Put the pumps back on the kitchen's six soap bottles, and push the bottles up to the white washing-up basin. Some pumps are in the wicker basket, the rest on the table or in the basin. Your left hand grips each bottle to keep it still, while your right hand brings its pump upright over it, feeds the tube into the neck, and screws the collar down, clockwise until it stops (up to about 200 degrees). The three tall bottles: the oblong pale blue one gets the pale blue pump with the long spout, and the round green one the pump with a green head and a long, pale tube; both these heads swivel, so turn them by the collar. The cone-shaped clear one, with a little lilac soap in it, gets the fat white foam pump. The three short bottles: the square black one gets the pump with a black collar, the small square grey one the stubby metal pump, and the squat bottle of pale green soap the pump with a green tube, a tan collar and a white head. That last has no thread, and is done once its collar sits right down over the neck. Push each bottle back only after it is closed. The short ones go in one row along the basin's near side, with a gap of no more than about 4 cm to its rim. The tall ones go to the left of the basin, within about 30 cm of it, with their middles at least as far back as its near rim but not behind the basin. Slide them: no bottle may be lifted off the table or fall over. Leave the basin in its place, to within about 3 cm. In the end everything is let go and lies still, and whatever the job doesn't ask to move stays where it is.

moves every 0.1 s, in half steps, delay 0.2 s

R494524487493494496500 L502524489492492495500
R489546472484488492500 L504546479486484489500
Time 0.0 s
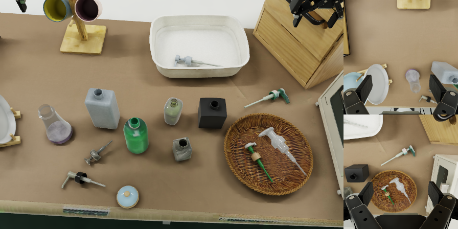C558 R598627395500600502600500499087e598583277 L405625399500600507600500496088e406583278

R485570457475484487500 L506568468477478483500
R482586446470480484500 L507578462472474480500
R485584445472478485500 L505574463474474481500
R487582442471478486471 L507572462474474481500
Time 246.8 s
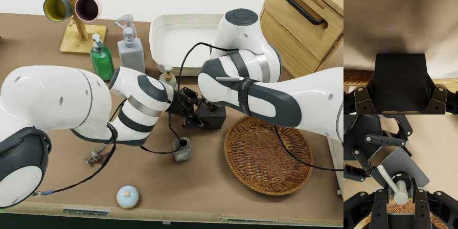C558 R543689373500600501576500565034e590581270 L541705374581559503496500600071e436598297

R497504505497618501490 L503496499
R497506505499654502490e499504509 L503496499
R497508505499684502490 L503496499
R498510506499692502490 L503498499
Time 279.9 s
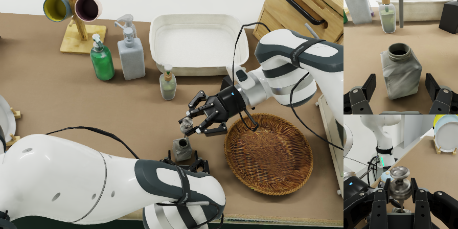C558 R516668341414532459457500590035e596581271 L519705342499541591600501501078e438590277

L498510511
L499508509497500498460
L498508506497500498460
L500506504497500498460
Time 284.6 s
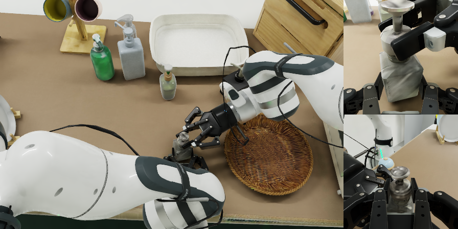C558 R515688341414530459456500590035e599587284 L519705344499542591600500501055e438590278

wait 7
R501500498497500501490
R500502500
R500506500
R499510502496500500490
R499514502
R498520503
R498520503
R495524504
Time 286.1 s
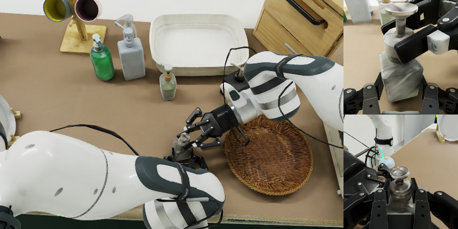C558 R516689340414530459457501590035e599587284 L519705344499542591600500501055e438590278

R495528504
R495528504
R495528504
R495528504
R495528504
R495528504
R495528504
R495528504
R495528504
R494528506
R494526506
R491526506
R490524508
R490524508
R487522509
R487522509
R486522510
R486522510
R486522510
R486522510
R486522510
R487522509
R487522509
R487522509
R487522509
R487522509
R487522509
R487522509
R487522509
R490514508
R491508506
R494504506
R495498504
R497494505
R495492504
R494490506
R493490507
R493490507
R493490507
R493490507
R493490507
R493490507
R494492506
R493494503
R496496500
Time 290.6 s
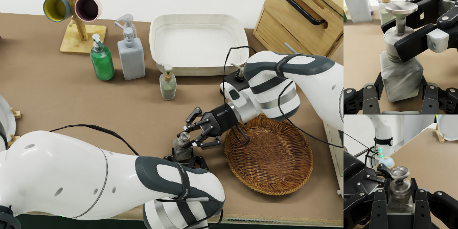C558 R515688341414530459457501590035e599587284 L519705344499542591600500501055e438590278

hold
hold
hold
hold
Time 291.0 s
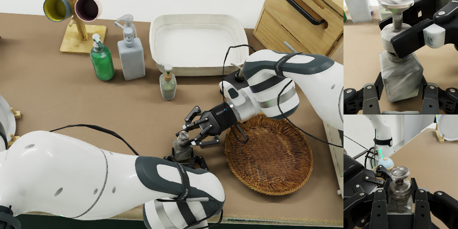C558 R515688341414530458457502590035e599587284 L519705344499542591600500501055e438590278

hold
hold
hold
hold
hold
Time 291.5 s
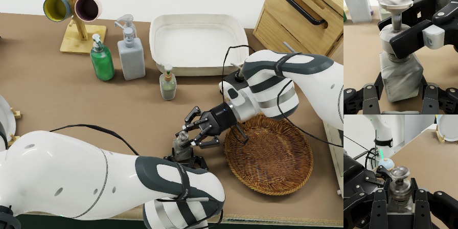C558 R515688341414529458457502590035e599587285 L519705344499542591600500501054e438590278

R502500501
R501502503
R499506502
R499508502
R499512502
R499516502
R501520503
R501522503
R501524503
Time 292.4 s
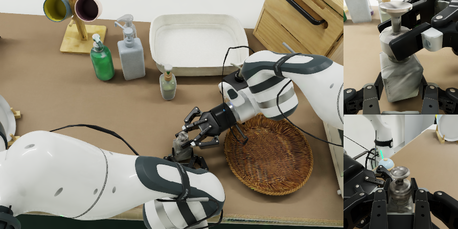C558 R514689341414529458457503590035e599587286 L519705344499542591600500501054e438590278

R501528503
R502528501
R502528501
R502528501
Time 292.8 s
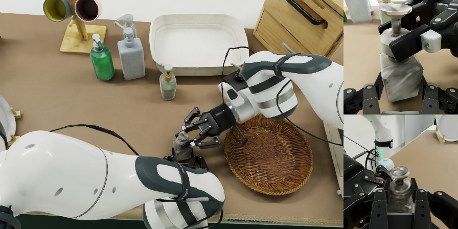C558 R515689342414528458457503590035e599588287 L519705344499542591600500501054e438590278

R502528501
R502528501
R502528501
R502528501
R502528501
R502520501
R502514501
R502508501
R502502501
R501496503
R503494499
R504494498
R504496493
R505496492
R505496492
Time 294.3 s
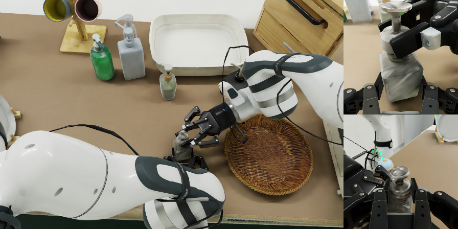C558 R514688342414528458457503590035e599588286 L519705344499542591600500501054e438590278

R505496492
R505496492
R505496492
R505498492
R505498492
R505502489
R504504490
R504504493
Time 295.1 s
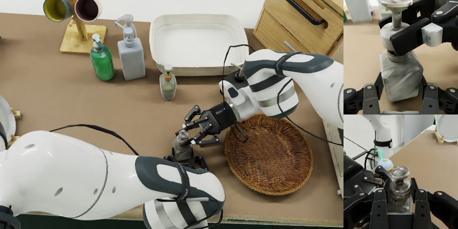C558 R515688342414529458457502590035e599587285 L519705344499542591600500501054e438590278

R502504497
hold
hold
R500502504
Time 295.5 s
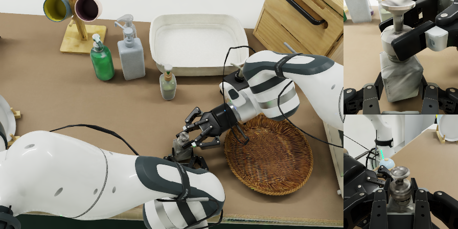C558 R515688341414529458457502590035e599587284 L519705344499542591600500501054e438590278

R500502504
R500502504
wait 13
R496502502
R495504504
R495506504
R495508504
R496510502
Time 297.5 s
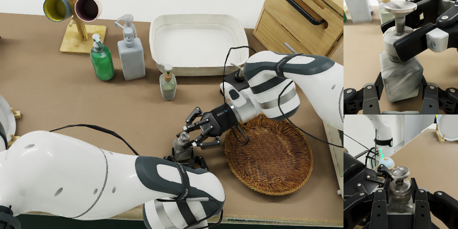C558 R515688341414530458457502590035e599587285 L519705344499542591600500501054e438590278

R496514500
R496518500
R497520501
R498520499
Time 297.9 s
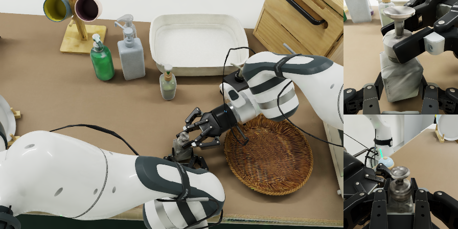C558 R515690341414529459457502590035e599587286 L519705344499542591600500501054e438590278

R498514499
R498514499
R498514499
R498514499
R498514499
R498514499
R498514499
R498514499
R498512499500500500520
R498508499500500500520 L500500500
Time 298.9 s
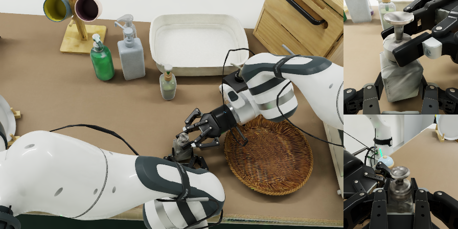C558 R515691341414529458457502590035e600588287 L519705344499542591600500501054e438590278

R498508499500500500520
R498504499500500500512
R500500500
R503494502
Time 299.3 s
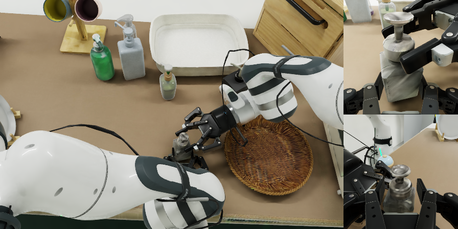C558 R515692342414529459457502590055e600588287 L519705344499542591600500501054e438590278

R522480509501498498510
R540468518501498498510
R550458522505498492509 L500500500497506501490
R554448520509498486500 L500500500497510501490
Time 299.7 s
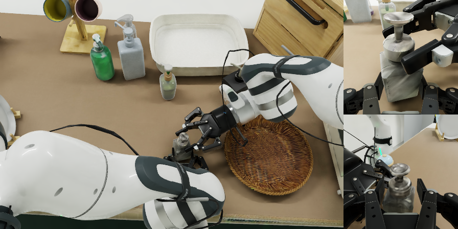C558 R516691343414530459457501590065e600588287 L519705344499542591600500501054e438590278

R541448507516498475500 L500502500497518501490
R527450495522496464500 L498502499499524502490
R515454488528494456506 L493502496499526502490
R507462485531496451506 L492500495499528502490
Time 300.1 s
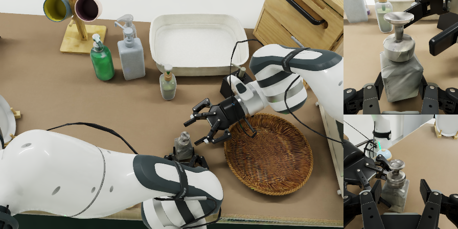C558 R523688347417539460455496589065e600586283 L520705345505542590600499495054e437589277

R500468481532496449505 L491500492500528500490
R501476477532496449500 L489500491500526500490
R501484472532496449500 L489500491500526500490
R501490472532498449500 L488500490499526502490
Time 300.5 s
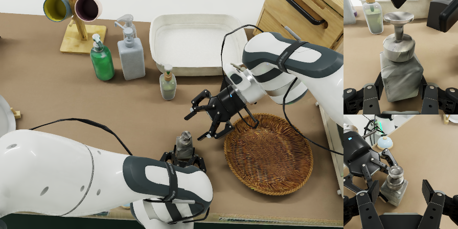C558 R522683348430562465449491586071e595582271 L521705345517542589598499482054e433587275

R501492472532498449500 L488500490499526502490
R501494472529498450500 L489500488499526502490
R500494474529496450500 L490500486500524500490
R502494475529496450500 L490500486500522500490
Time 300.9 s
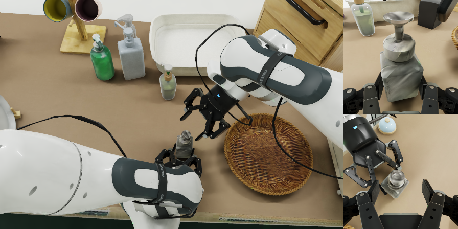C558 R520682347448581474443490581071e590579260 L521705345528543586595499469054e431586274

R502494478529496450500 L491500485500514500490
R501492479530496453500 L490500486500508500490
R499492483530496453500 L491500487
R500490486528496452500 L491500487
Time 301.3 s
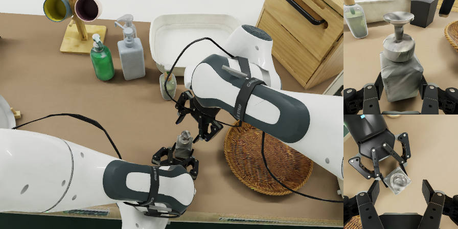C558 R519682345471594484435493576071e587579253 L521705345535542583592499461054e429585273

R499488487525498457500 L491500487
R496486491524500463500 L491500487
R500486496516502475500 L491500487
R504488498510506485500 L494500491
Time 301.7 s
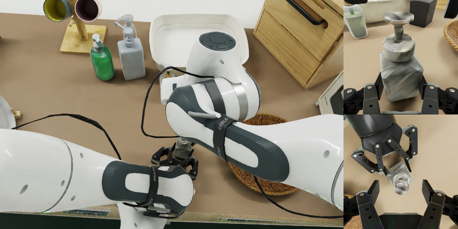C558 R518682343494600496429499571071e584579250 L520706345536542583592499460054e429585272

R507490500504508493500 L494498494
R509490501502508497500 L496498495
R507490500502508497500 L495498497
R507490500502508497500 L497498498
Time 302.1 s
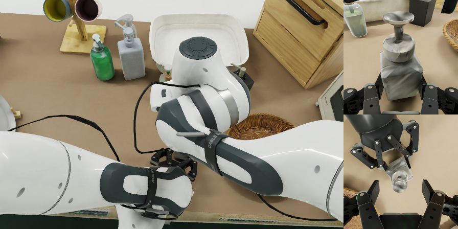C558 R517682342499600499428500570071e584579249 L520706344537543583592499460053e428585271

R507492497501508498500
R507494497
R508494495
R506496494
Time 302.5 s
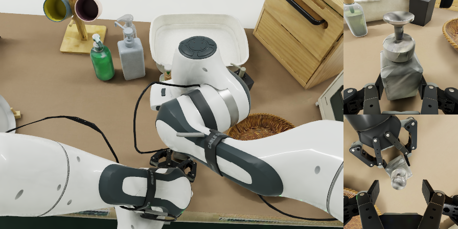C558 R517681343500600500430500572071e584579249 L519706343537543582591499460053e428585271

R506498494
R505500496
hold
hold
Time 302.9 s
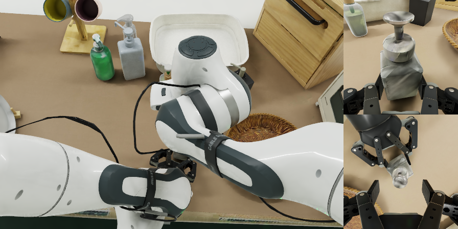C558 R518680343501600500431500572071e584579248 L519706343537543582591499460053e428585271

hold
R499504497
R499504497
R499504497
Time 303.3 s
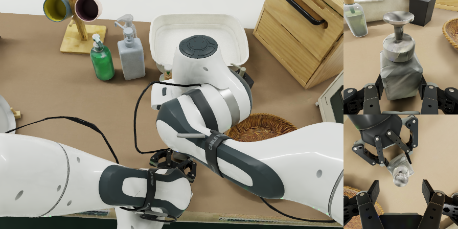C558 R518680343501600500431500573071e584579248 L519706343537543583592499460053e428585271

R497502498
hold
hold
hold
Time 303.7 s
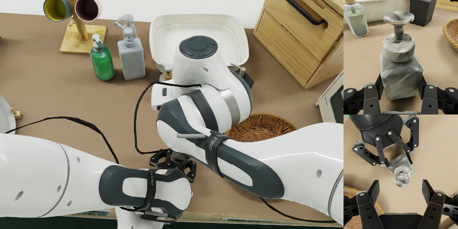C558 R518681342501600500431501573071e584579248 L519706343536543583592499460053e428585271

R497518501502498501490
R499534502502498501490
R496542502502498501491 L503498502
R493544503 L503498502
